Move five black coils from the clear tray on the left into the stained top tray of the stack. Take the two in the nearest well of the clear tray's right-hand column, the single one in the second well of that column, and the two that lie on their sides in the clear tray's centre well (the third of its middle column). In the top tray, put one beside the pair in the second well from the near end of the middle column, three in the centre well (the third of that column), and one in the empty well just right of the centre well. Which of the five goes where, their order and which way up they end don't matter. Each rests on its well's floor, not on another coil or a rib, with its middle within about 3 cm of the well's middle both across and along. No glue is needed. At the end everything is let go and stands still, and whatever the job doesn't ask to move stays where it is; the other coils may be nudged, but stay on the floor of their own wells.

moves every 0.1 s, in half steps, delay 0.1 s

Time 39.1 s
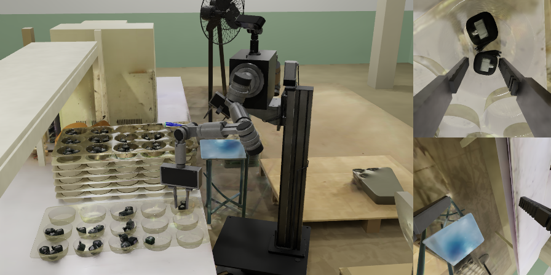C520 R506714916448584516420446525092e605669937 L471721662500600500595500470041e531627629 E559543

L500504500
L500504500
hold
hold
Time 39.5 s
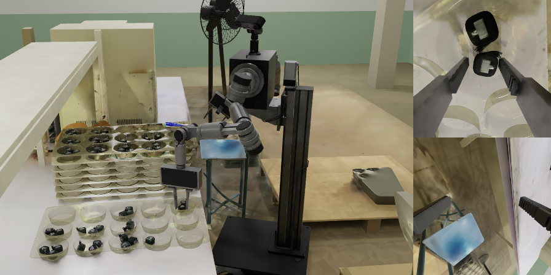C520 R506714916448584516420446525092e605669937 L471722662500600500595500470041e530627629 E559543

hold
hold
L501500499500500500460
L500500500500500500460
L500498500500500500471
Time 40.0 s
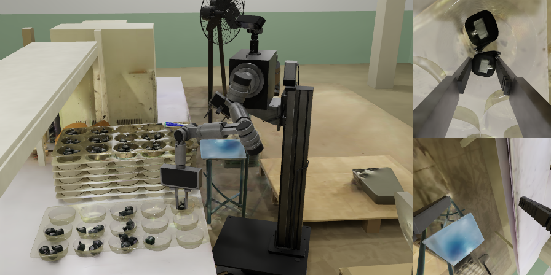C520 R506714916448584516420446525092e605669937 L471722662500600500595500470030e531627629 E559543

L500498500500500500472
L500500500500500500472
L500456500
L500412500
L500402500500502500490
L500404500500506500490
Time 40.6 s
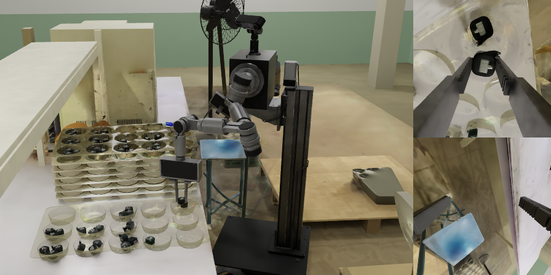C520 R506714916448584516420446525092e605669937 L471711661500600500595500470030e532628629 E559543

L499402501500508500490
L499402501500510500490
L499402501500510500490
L499402501501508501490
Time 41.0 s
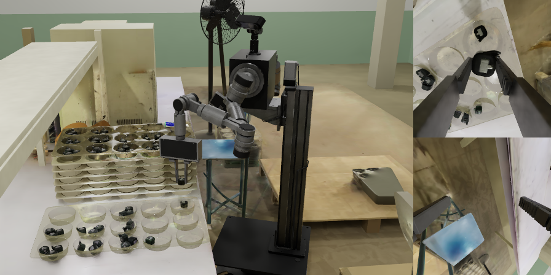C520 R506714916448584516420446525092e605669937 L471690661501600500593499464030e529629629 E559543

L499402501500508503490
L499402501499510501490
L499402501500510500490
L499402501500510500490
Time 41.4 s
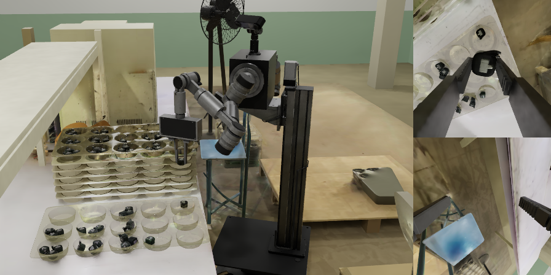C520 R506714916448584516420446525092e605669937 L471668661500600500591500458030e519627630 E559543

L497444500
L497486500
hold
hold
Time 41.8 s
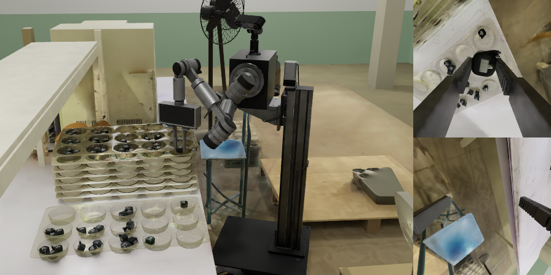C520 R506714916448584516420446525092e605669937 L470658661499600499589500454030e512624630 E559543

hold
L496496502e496496502
L479488508e482484502
L455480515e462468505
L434474526e445454511
L416472539499504501490e428446520
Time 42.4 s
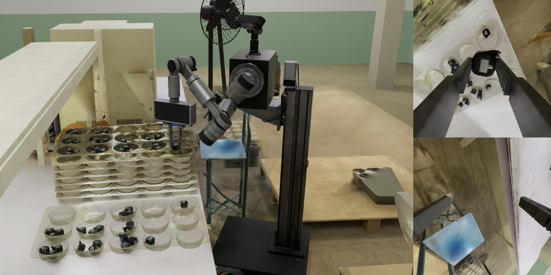C520 R506714916448584516420446525092e605669937 L464655664500600500589500454030e506619631 E559543

L404472555e415442532
L396476572499504499490e402442548
L391486589499506499490e396446563
L389496605500506500490e396454578
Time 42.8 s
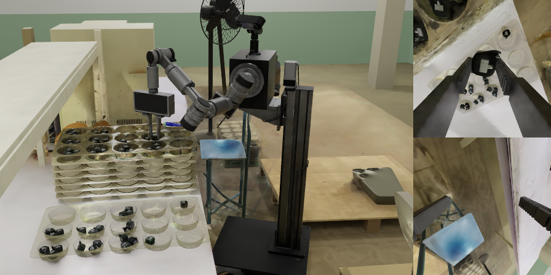C520 R506714916448584516420446525092e605669937 L442650677499600499588500452030e487607640 E559543

L393508619500506500490e399464592
L403518631499508499490e404474604
L417528636499508499490e414486611
L431538633500506500490e429498609
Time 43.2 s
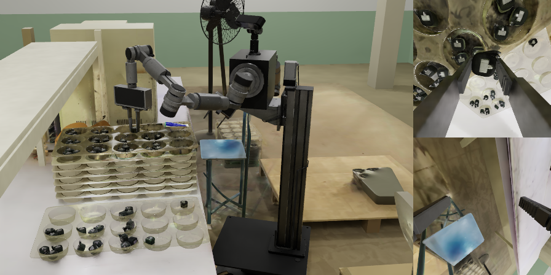C520 R506714916448584516420446525092e605669937 L420652703499600500586500448030e466600659 E559543

L447542626500506500490e443506603
L462540616500506500490e456510596
L474538597e468510580
L485530571500504500490e479508560
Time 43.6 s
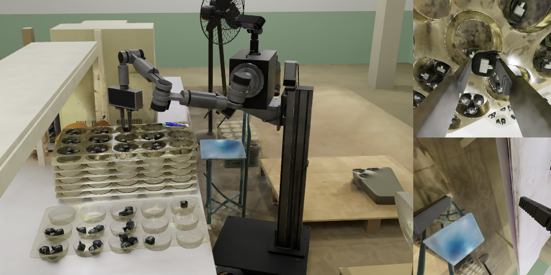C520 R506714916448584516420446525092e605669937 L409660730499600500583501445030e454601680 E559543

L494516541e488506536
L498504514e496502516
hold
hold
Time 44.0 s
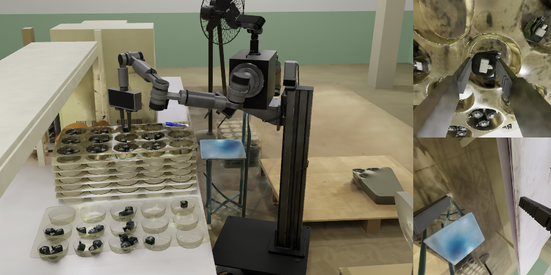C520 R507714917448584517420446525092e606669936 L407664738499600500582501443030e451602688 E559543

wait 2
L500508500
L500518500
L501514499
L501512499
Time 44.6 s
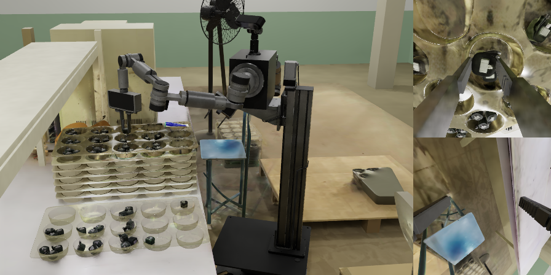C520 R507714917448584517420446525092e606669936 L407666738499600500582500443030e451604688 E559543

L500514500
L500514500
L500512500
L500510500
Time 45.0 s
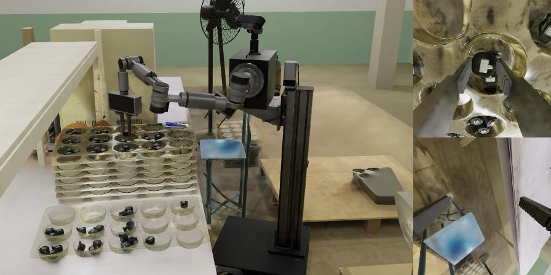C520 R507714917448584517420446525092e606669936 L407669738499600500582501443030e451605687 E559543

L500510500
L500510500
L500508500
L500506500
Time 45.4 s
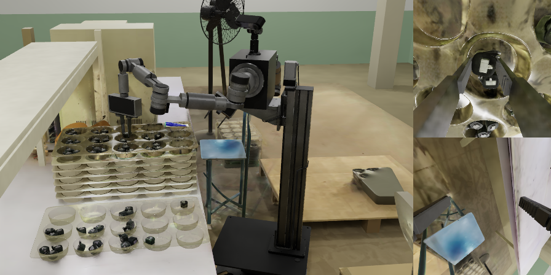C520 R507714917448584517420446525092e606669936 L407671738499600500582501443030e451606687 E559543

L500506500
L500506500
L500506500
L500504500
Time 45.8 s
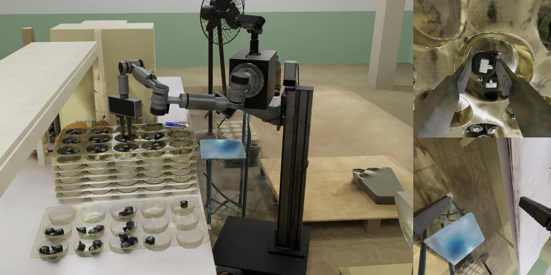C520 R507714917448584517420446525092e606669936 L407672738499600500582501443030e451607687 E559543

L500504500
L500504500
L500504500
hold
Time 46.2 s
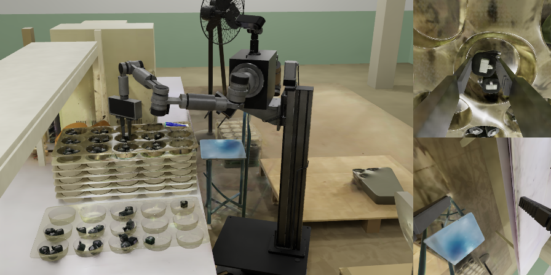C520 R507714917448584517420446525092e606669936 L407673738499600500582501443030e451607686 E559543

L500504500
L500504500
L500504500
L500504500
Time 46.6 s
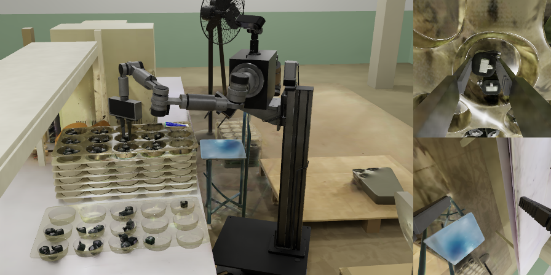C520 R507714917448584517420446525092e606669936 L407674738499600500582501443030e451608686 E559543

L500504500
hold
hold
hold
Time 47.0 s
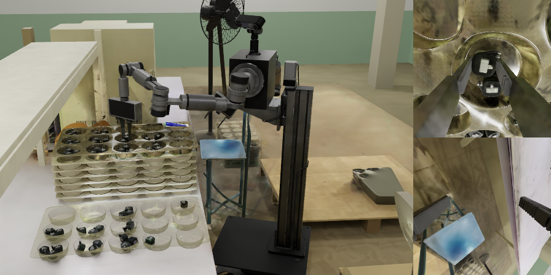C520 R507714917448584517420446525092e606669936 L407675738499600500582501443030e451608686 E559543

hold
hold
L500500500500500500514
L500500500500500500505
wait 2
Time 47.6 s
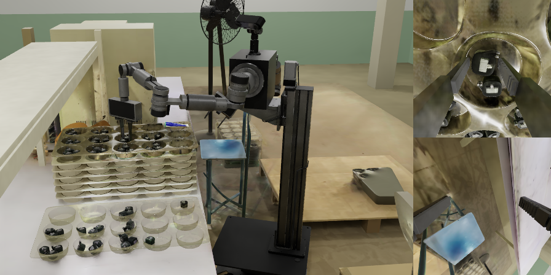C520 R507714917448584517420446525092e606669936 L407675738499600500582501443037e451608686 E559543

hold
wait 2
L500458500
L500416500
L523414472
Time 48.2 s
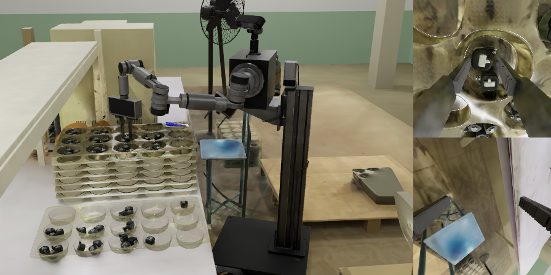C520 R507714917448584517420446525092e606669937 L407670737499600499583500444035e452606685 E559543

L551430443
L530462462
L505490491
hold
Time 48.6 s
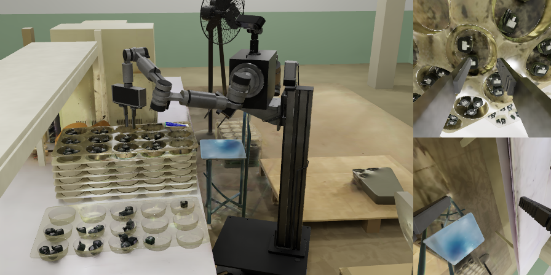C520 R506714916448584516420446525092e605669937 L413658730499600500583501444035e455601679 E559543

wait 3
L501498493e501498496
L506498473500496500500e509500479
L513498449500492500500e519502457
L521496426499490501500e529504437
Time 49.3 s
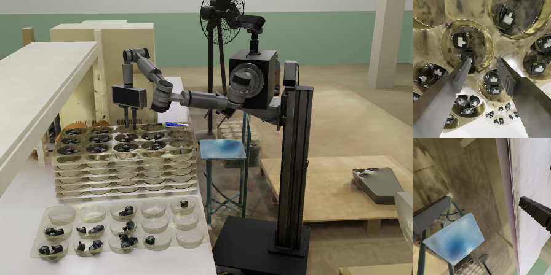C520 R506714916448584516420446525092e605669937 L414658726499600500584501446035e457601675 E559543

L533498407499488501500e543506420
L545502394499484501500e557510408
L559506388499482501500e571516404
L571512389500482500500e583524403
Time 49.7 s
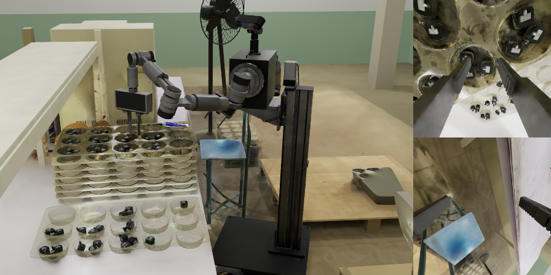C520 R507714917448584517420446525092e606669937 L422658706498600498589501454035e466604659 E559543

L584518393500480500500e595530408
L593524401501480501500e603536416
L599530415501482501500e609540427
L602532429501482499500e609542443
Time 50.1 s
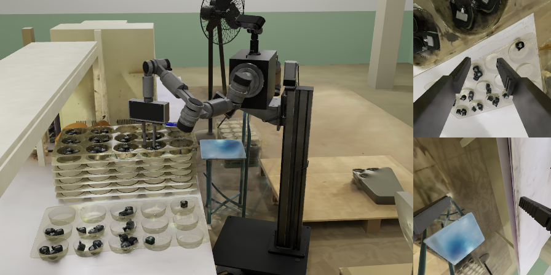C520 R507714917448584517420446525092e606669937 L441663684498600498594502467035e487610640 E559543

L600534443501482499500e605544456
L593534459501484499500e598542469
L584530472501488499500e586538479
L570526481501490499500e572534488
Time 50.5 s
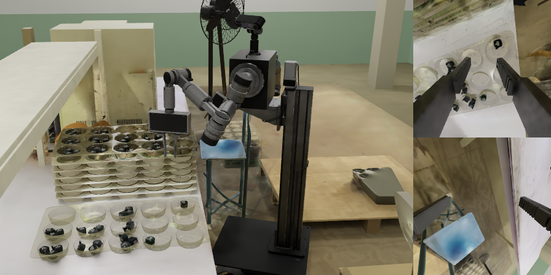C520 R507714917448584517420446525092e605669937 L462670673499600499598501479035e508619631 E559543

L551520490501492499500e552526494
L528510496e530514498
L510502498e511504500
hold
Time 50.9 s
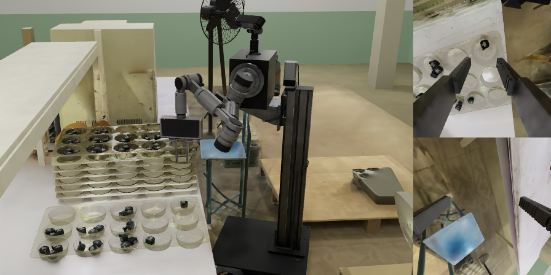C520 R506714916448584516420446525092e605669937 L472674671500600499599500483035e518624629 E559543

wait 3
L499508501500498500500e504500498
L490532505500496500500e510496498
L483560503500494500500e514492497
L484584499500494500500e520490497
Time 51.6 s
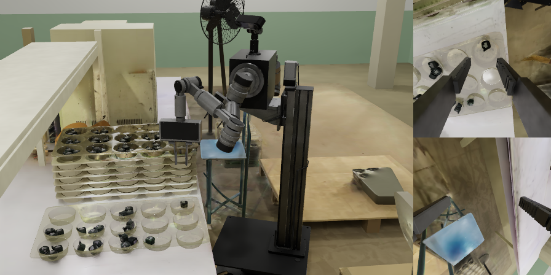C520 R506714916448584516420446525092e605669937 L470679671500600500599500486035e520624629 E559543

L491600497e520486497
L501608496e518484495
L514604494499502499500e515484495
L524590495499506499500e514484497
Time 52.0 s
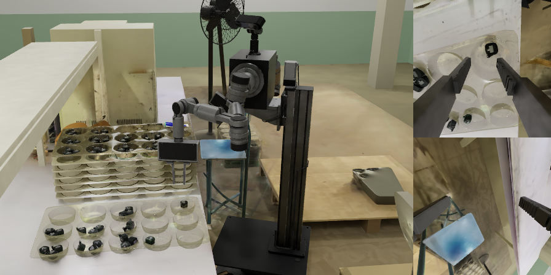C520 R506714916448584516420446525092e605669937 L469701671499600499599501487035e524621628 E559543

L525570496500506500500e513486498
L518542498e507490498
L508514500e503496500
hold
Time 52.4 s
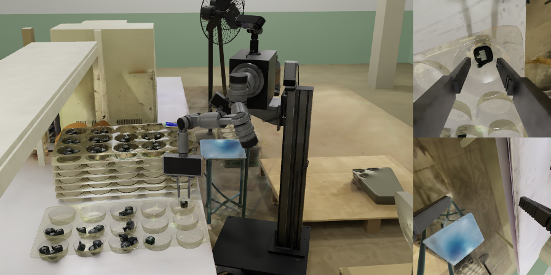C520 R506714916448584516420446525092e605669937 L473714670500600499599500484035e526619628 E559543

hold
hold
hold
L497506500500502500506
L497512500500502500506
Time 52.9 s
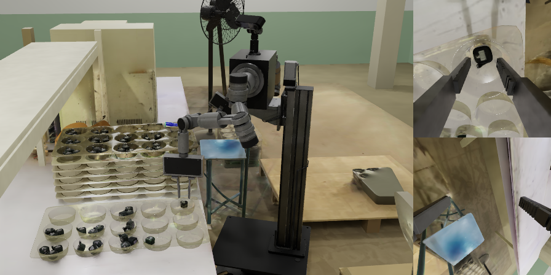C520 R506714916448584516420446525092e605669937 L473714670499600499599500484037e526619628 E559543

L500510500
L500508500
L500510500
L500510500
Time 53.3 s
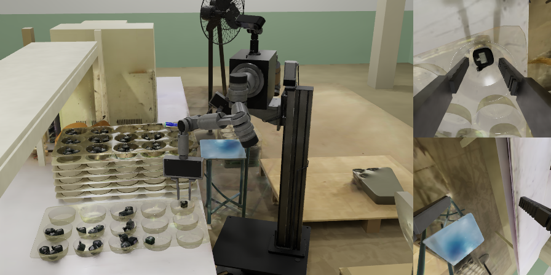C520 R506714916448584516420446525092e605669937 L473716670499600499599501483041e525619628 E559543

L500510500
L500508500
L500508500
L500508500
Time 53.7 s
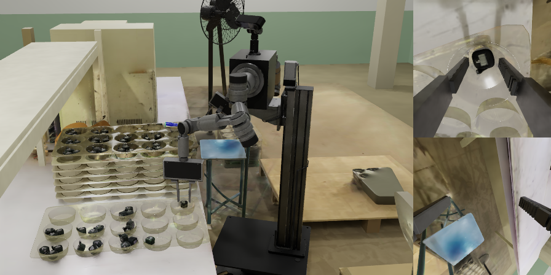C520 R506714916448584516420446525092e605669937 L473718670499600499599501483041e524618628 E559543

L500506500
L500504500
L500504500
L500504500
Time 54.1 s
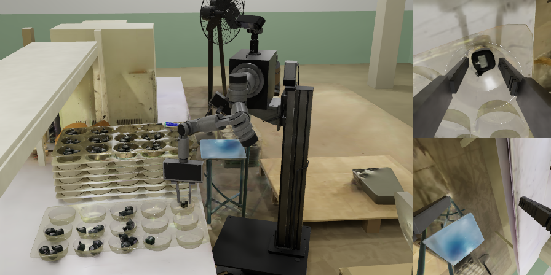C520 R506714916448584516420446525092e605669937 L473720670499600499599501483041e524618628 E559543

L500504500
L500504500
L500504500e492490500
L500504500e492488500
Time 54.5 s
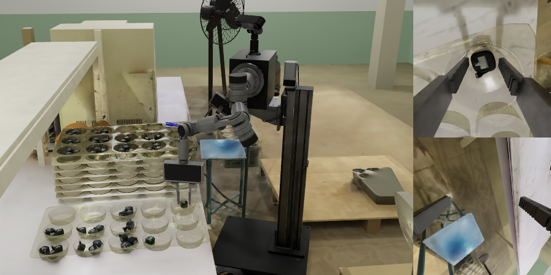C520 R506714916448584516420446525092e605669937 L473721670499600499599501483041e523618628 E559543

L503504500
L500504500
L500504500
L500504500
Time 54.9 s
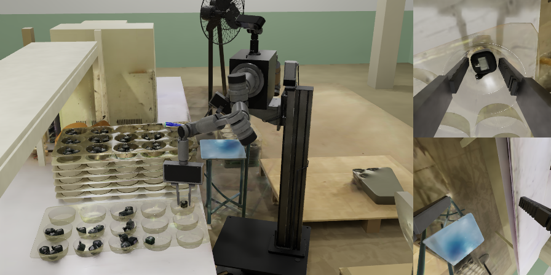C520 R506714916448584516420446525092e605669937 L473722670499600499599501483041e522617628 E559543

L500504500
hold
hold
hold
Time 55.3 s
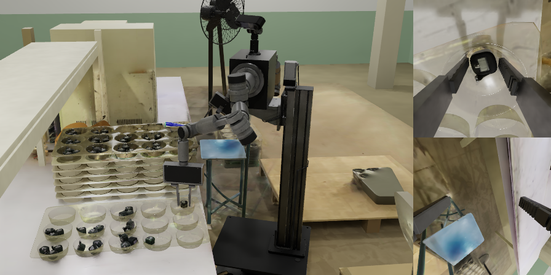C520 R506714916448584516420446525092e605669937 L473723670499600499599501483041e522617628 E559543

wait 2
L500498500500500500460
L500498500500500500460
L500500500500500500470
L500500500500500500470
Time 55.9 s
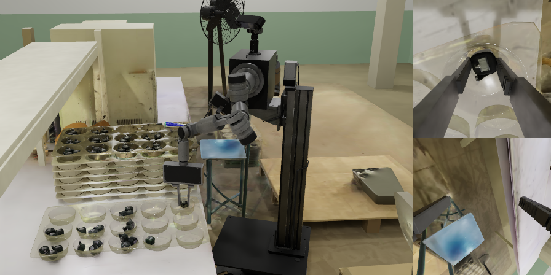C520 R506714916448584516420446525092e605669937 L473723670499600499599501483031e522617628 E559543

L500498500500500500470
L500456500
L500414500
L499402501
L499402501
L499402501
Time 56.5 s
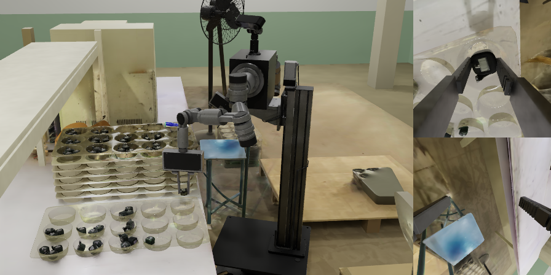C520 R506714916448584516420446525092e605669937 L473706670500600499599500484031e526618628 E559543

L499402499
L499402501500516500490
L499402501500534500490
L499402501501538501490
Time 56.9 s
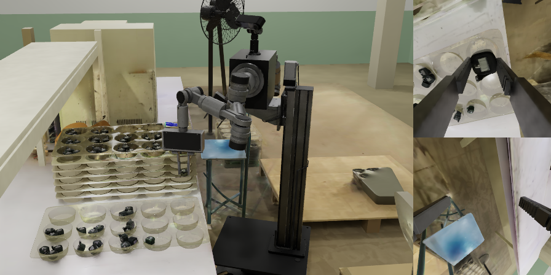C520 R506714916448584516420446525092e605669937 L473685670500600499597500475031e525621628 E559543

L499402501501536501490
L499400501500536500490
L497400503500538500490
L497444503501522501490
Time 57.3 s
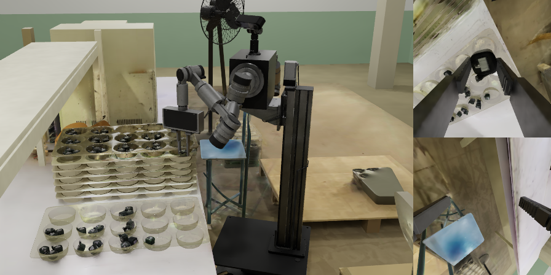C520 R506714916448584516420446525092e605669937 L473663670500600499586500449031e515621629 E559543

L499488501
hold
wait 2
L497500506501504499490e493496502
L485500524504514496490e476490505
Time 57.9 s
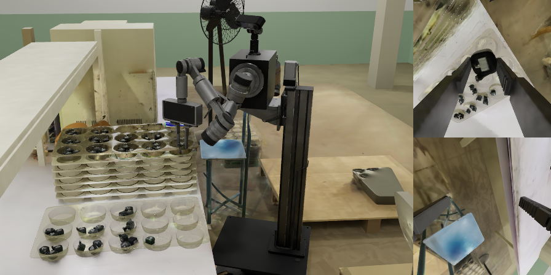C520 R506714916448584516420446525092e605669937 L473659671499600500582501443031e509620630 E559543

L472498547510526493490e456480511
L461496570514536491490e438470519
L453496588515542490490e423460526
L449496600515548487490e413448536
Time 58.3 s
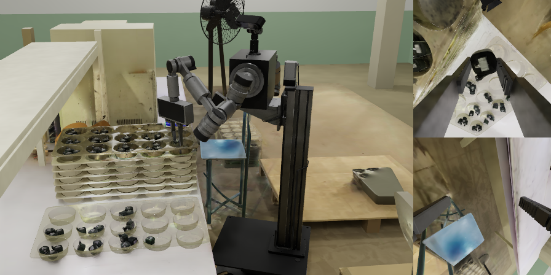C520 R506714916448584516420446525092e605669937 L466659682506600508567501426031e500615633 E559543

L448494607514550488490e409436549
L445494610514548491490e411428559
L441498609513546493490e417420570
L435500601507542498490e424412583
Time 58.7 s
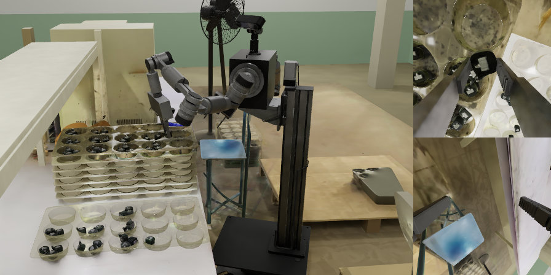C520 R506714916448584516420446525092e605669937 L454658706519597514535506407031e481601644 E559543

L429502590503536503490e437410589
L423506576500530508490e450410593
L417506559498526514490e466414594
L411502542493522519490e477422594
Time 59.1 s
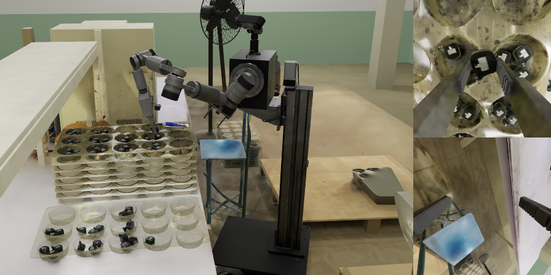C520 R506714916448584516420446525092e605669937 L438660724519597511509509401031e468583663 E559543

L410496528491518521490e487430589
L416490516491516521490e495442578
L427486508491514519490e500454564
L443486502493510516490e503468547
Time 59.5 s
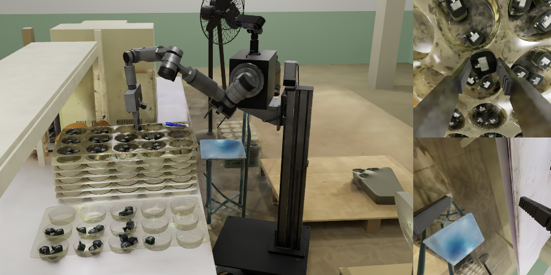C520 R506714916448584516420446525092e605669937 L420659730506600503494503400031e465569681 E559543

L466490501496504510490e504480525
L489496500e500492511
hold
hold
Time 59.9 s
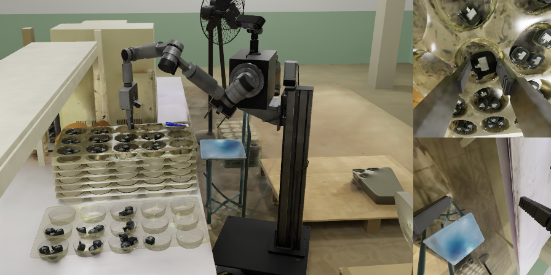C520 R506714916448584516420446525092e605669937 L413657730499600500491500400031e466565686 E559543

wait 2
L500508503500518500490
L499518504500532500490
L497526503500518500490
L499528501
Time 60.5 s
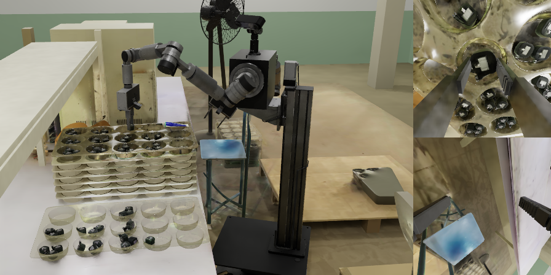C520 R506714916448584516420446525092e605669937 L413660730499600500477500403031e465567686 E559543

L500524500
L500522500
L500520500e491518492
L501518499e491518492
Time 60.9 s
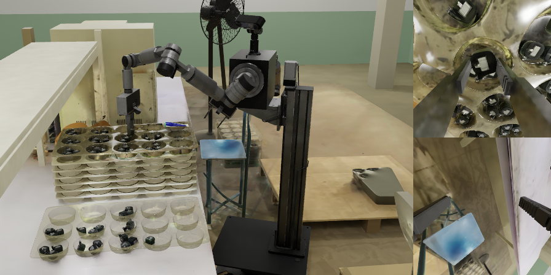C520 R506714916448584516420446525092e605669937 L413665731499600501476500403031e463569686 E559543

L501514499
L500512500
L500514500
L500512500
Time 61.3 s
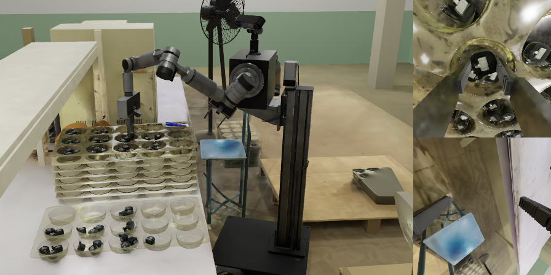C520 R506714916448584516420446525092e605669937 L413668731499600501476500403031e462571685 E559543

L500510500
L500510500
L500510500
L500508500
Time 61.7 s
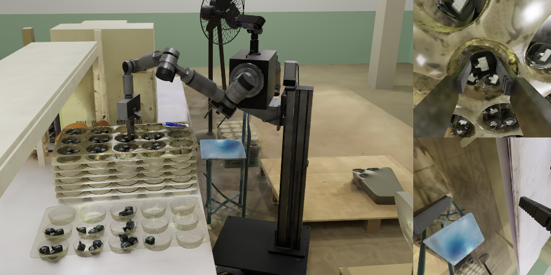C520 R506714916448584516420446525092e605669937 L413671731499600501476500403031e462572685 E559543

L499506499
L500506500
L500506500
L500504500e496510496
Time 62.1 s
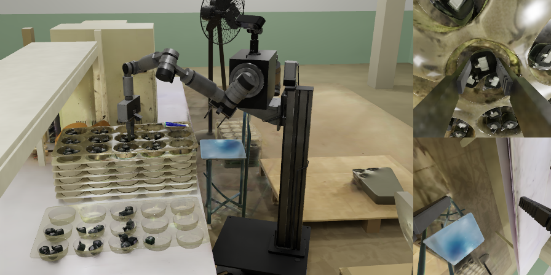C520 R506714916448584516420446525092e605669937 L413672731499600501476500403031e461573685 E559543

L500504500e496510496
L500506500
L500504500
L500504500
